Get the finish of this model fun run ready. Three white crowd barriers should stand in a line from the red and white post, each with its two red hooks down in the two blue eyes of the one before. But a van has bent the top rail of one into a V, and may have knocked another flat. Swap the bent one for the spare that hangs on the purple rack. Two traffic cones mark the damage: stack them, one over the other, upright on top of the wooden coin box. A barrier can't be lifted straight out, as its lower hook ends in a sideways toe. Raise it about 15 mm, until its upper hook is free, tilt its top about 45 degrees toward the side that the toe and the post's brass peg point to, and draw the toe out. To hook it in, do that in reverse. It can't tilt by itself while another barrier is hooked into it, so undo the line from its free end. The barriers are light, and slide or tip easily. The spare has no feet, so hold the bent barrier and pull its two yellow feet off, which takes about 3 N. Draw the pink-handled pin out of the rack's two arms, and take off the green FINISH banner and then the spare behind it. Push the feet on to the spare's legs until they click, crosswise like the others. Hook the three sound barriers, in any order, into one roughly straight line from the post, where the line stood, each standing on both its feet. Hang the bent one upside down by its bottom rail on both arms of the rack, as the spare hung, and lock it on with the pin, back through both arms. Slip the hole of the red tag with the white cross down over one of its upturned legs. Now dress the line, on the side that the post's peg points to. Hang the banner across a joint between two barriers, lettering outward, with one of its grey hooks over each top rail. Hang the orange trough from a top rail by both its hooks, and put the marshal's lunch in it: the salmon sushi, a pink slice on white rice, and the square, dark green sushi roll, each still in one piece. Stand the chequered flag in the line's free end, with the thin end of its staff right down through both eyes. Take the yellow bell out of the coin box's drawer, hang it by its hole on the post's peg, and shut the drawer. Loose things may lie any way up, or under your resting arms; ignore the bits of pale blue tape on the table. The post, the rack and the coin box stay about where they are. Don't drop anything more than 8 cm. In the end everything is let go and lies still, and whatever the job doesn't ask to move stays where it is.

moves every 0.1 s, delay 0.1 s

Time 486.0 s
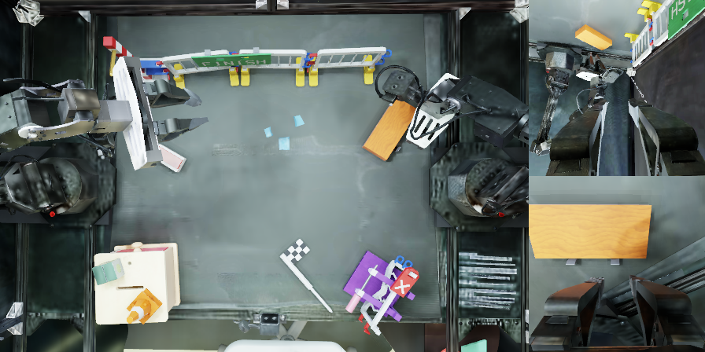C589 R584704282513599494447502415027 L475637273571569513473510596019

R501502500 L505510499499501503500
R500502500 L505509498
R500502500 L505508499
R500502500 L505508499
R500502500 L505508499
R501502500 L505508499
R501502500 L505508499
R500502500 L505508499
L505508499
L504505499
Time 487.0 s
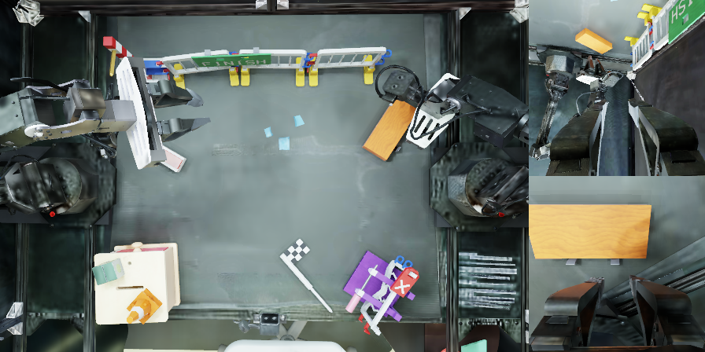C589 R584704282513599494447502415027 L475638273570570512473510596019

L504504499
L503504499
L503502499
L502501499
L502502499
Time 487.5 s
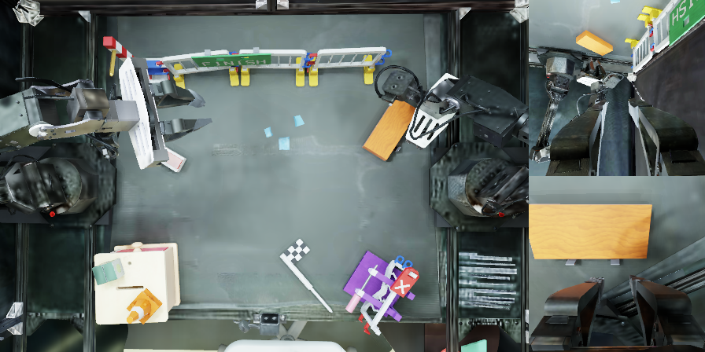C589 R584704282514599494447502415027 L476639273570571512474510596019

L502501499
R503513498499500499500 L502501499
R507526495 L502500499
R508531495 L502501499
R507529496 L502501499
R506524496 L502501499
R505519496 L502501499
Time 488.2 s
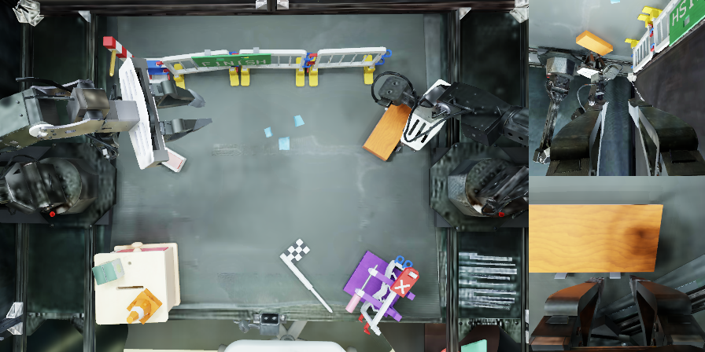C589 R585714282514599493447502415027 L476639273570571512474510596019

R505511497 L502502499
R505505497 L502501499
R500502500 L505505493503505505500
R497500503501499501500 L509510485506510509500
R499500502501499501473 L510511480508513512500
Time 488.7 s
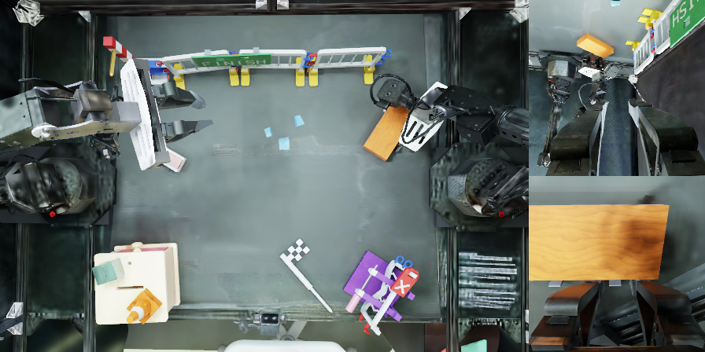C589 R585717281514599493446502416027 L476640272567573511476507597019

R499500502501500501473 L508512479510514513500
R498485501500500500486 L506511481511515513500
R497470500499500500489 L505510482511515512500
R497472501499500501489 L504506488507510508500
R487479490492501500489 L503505489508509508500
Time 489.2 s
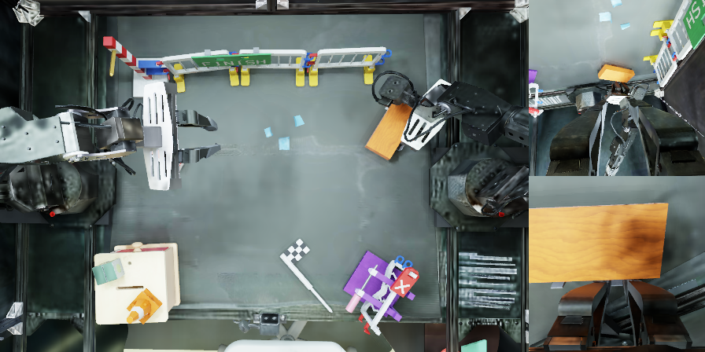C589 R585712282514599493446501416011 L478646264555583509498491600019

R479484479484502499490 L502506488510511510500
R482489483487501499490 L503504489508509507500
R479490480486500499490 L502505488508510508500
R473488477483500500490 L502505488510511509500
R479490481487500500490 L502504490508509508500
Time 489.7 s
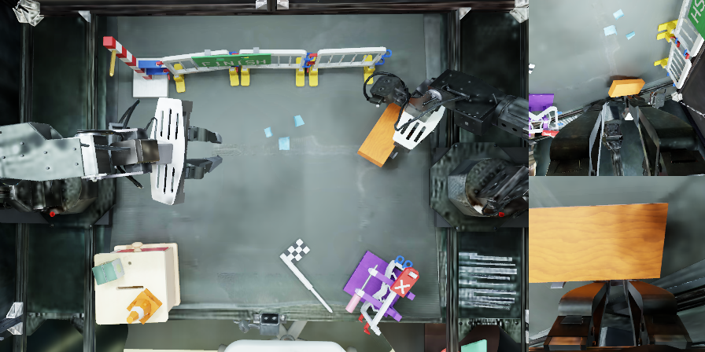C589 R578706274515595473441487420011 L478649259545588512513480597019

R477488481486499501490 L502503489509509507500
R474485478483499501490 L502503489511511509500
R479488481486499501490 L502502490508509507500
R478485480486498502490 L502502489509509507500
R474482477483498502490 L501502490511510509500
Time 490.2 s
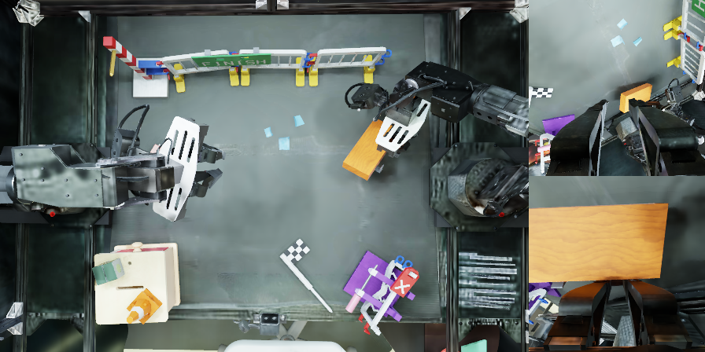C589 R569702264514587452439470426011 L477652254536592517530471591019

R479485481486498502490 L501501490509509507500
R477484480485497502490 L501501489510510507500
R473481478482497503490 L501500489512511509500
R479484483486497503490 L501499490509509507500
R478484482485497503490 L501498490511509507500
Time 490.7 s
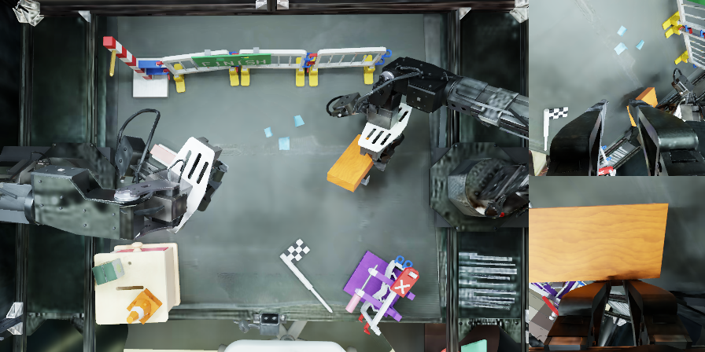C589 R560696255514573433440453436011 L477653250528592526547463580019

R474482479482497503490 L500498489513510508500
R470481475478496504490 L500497485516513510500
R469482475477496505490 L500496483516513510500
R469484476477496505490 L500495484517512510500
R469485477477497505490 L500493483517512509500
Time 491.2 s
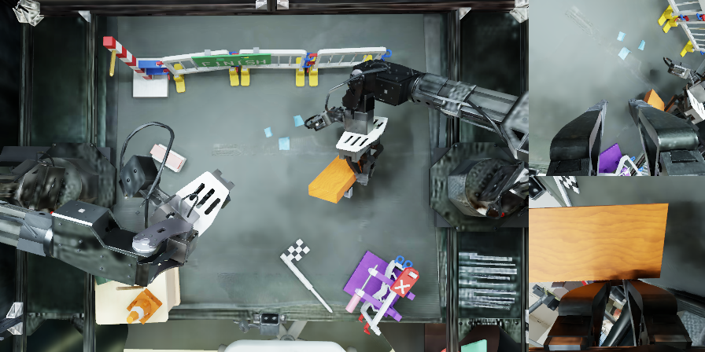C589 R548690245514551415442435451011 L476653244521589540565457563019

R469487478477497506490 L503496481518512508500
R470488479477498506490 L507498480518512508500
R471489481478499507490 L515506480519511507500
R472489483478499507490 L521513480519511507500
R481490488485499506490 L517510487513507504500
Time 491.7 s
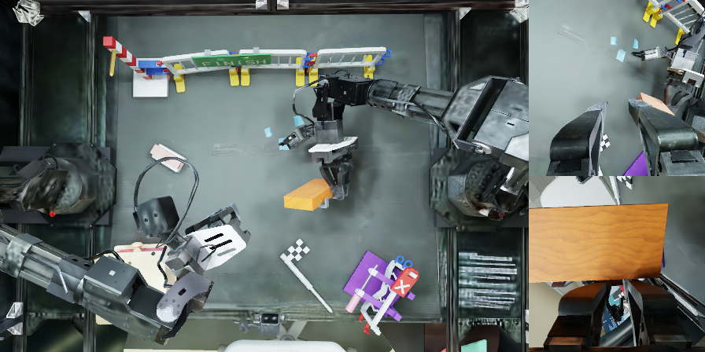C589 R535687236513521403446420476011 L480655236519579558580453537019

R485491490487499506490 L518513489510506503500
R485492492487500506490 L521516491509505503500
R485492491487500506490 L522518490509505503500
R488492492489499506490 L518513490507505501500
R490492493490499506490 L514510492506505500500
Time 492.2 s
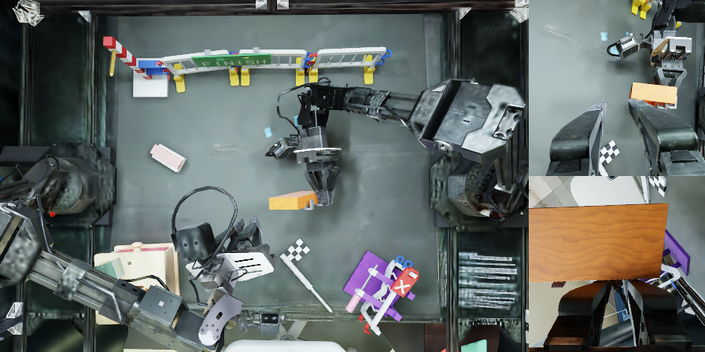C589 R528686232512501401448415493011 L488664231519571568586455524019

R491492494491500506490 L512507494505504500500
R492492495492500505490 L510506495504503501500
R493493496494500505490 L509503496504503500500
R494492496495500505490 L508502497503502500500
R495492496495500505490 L507501497503502500500
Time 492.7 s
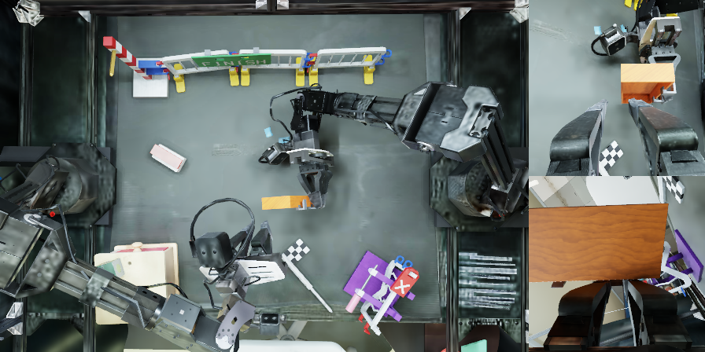C589 R525686230510491401450413503011 L492670229520568571588455518019

R496492496495499505490 L506500497503502500500
R496493496496499505490 L505499497502502499500
R498492496497499505490 L503496498
R499492497498499505490 L502494499
R500492498499499504490 L501492502
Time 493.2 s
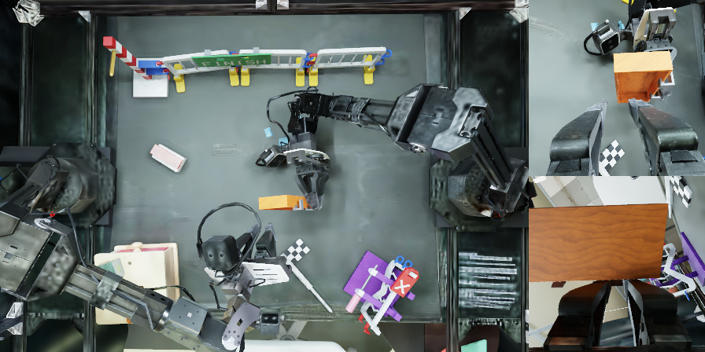C589 R523685230510487401451413507011 L494672228521567571588456515019

R500491499499500504490 L499492504
R500492499499500504490 L499491503
R500492499499500504490 L499492503
R501492499499500504490 L499491503
R500492499500500504490 L499491504
R500492499500500504490 L499491504
R501492499499500504490 L499491503
R501492499499499504490 L499491503
R501492499499499504490 L499491503
R501492499499500504490 L499491503
R501492499499500504490 L499491504
R501492499499500504490 L498493503
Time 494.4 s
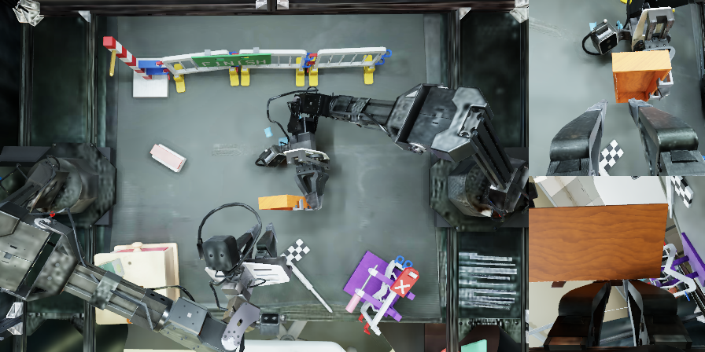C589 R523685230510486401451413507011 L494672228522566572588455515019

R500491499499499504490 L498495502
R501492499499499504490 L499496502
R501492499499500504490 L498497502
R500492499499500504490 L498497502
R500492499500500504490 L498497501
R500492499500500504490 L498498501
R501492499499499503490 L498497502
R501492499499500503490 L499498501
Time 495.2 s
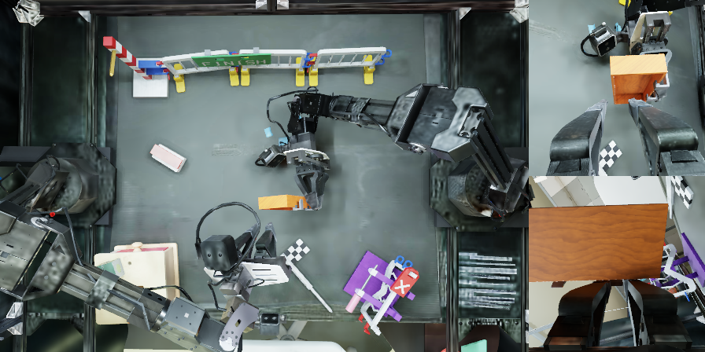C589 R523685230510486401451413507011 L494670229522566572588455515019

R501492499499500504490
R501492500500499504490
R501492499499500503490
R501492499499499504490
R500492500499500504490
R500491499499500503490
R501492499500500503490
R501492499499499503490
R501492499499499503490 L500509509502500499500
R501492499499499504490 L501517516504501497500
R501492499499500504490 L502515515503500497500
R500492499500500503490 L504515515502500499500
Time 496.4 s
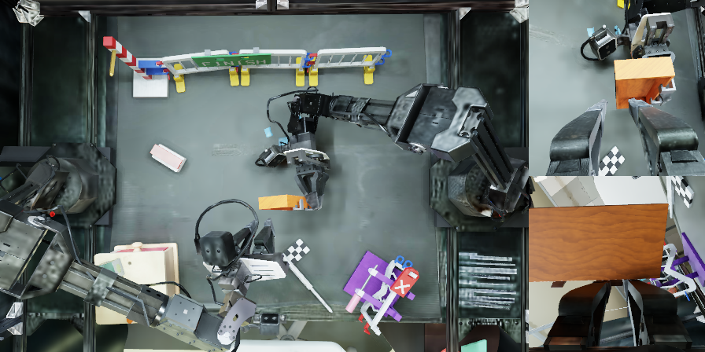C589 R523685230510486401452413507011 L493673231524563573588453511019

R500492499500500504490 L505514515
R501492499499499504490 L504515515
R501492499499499503490 L503514511501499500500
R501491499499499503490 L503513510
R501492499499499504490 L504512510
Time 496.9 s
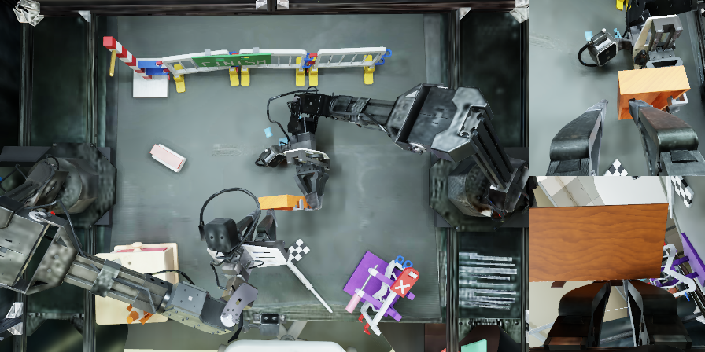C589 R523685230510486401452413507011 L494677236525562574587452510019

R500492499499500503490 L504513510
R501492499500500503490 L503512509
R500492499500499504490 L502509506
R501492499499499504490 L501508504
R501492499499499503490 L502504502500499499480
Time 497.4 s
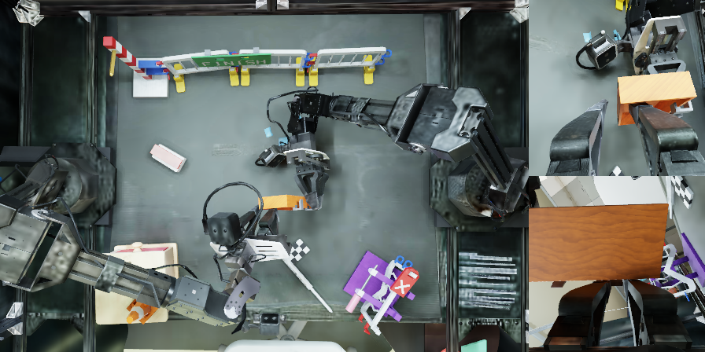C589 R523685230510486401452413507011 L495679238526562574587452510019

R501492499499500503490 L503501500499500498480
R501492499499500503490 L502501501499499499493
R501492499500499503490
R502492499500499504490
R501492499499500504490
R501492499499499503490
R501492499500499504490
R501492499499499504490
R501492499499499504490
R501492499499499504490
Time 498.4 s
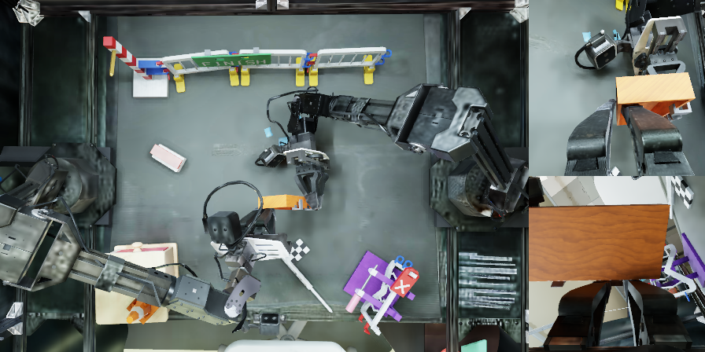C589 R523685230510486401451413507011 L496680238526562574587451511003

R501492499499499504490
R501491499500499504490
R501492499500499504490
R501492499499499504490
R501492499499499504490
R501491499499500504490
R500492499500500504490
R500492499500500504490
R501492499499500504490
R500491499499500504490
R501492499500500503490
R501492499499500504490
R500491499499500504490
R500491499499500504490
R500491499499500504490
R500491499499500504490
R500491499499500504515
R500492499499500503515
R500493499500500503512
R501494498
R501495499
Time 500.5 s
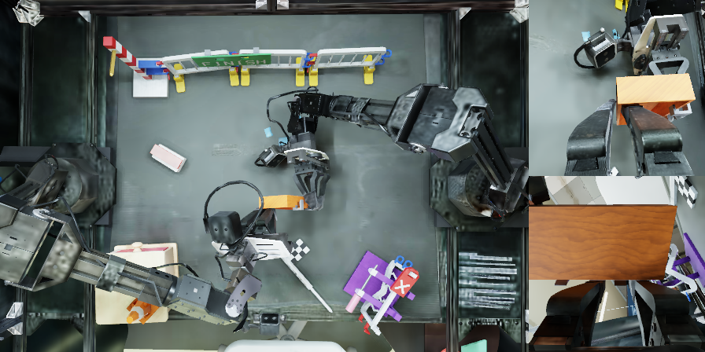C589 R523684230510485402453412508025 L496680238526562574587451511003

R501495499
R501496498
R500495514
R498494529501500503500
R498495529
R499483525501502502500 L502501502496498499498
R500469519502502503500 L504502505491496499498
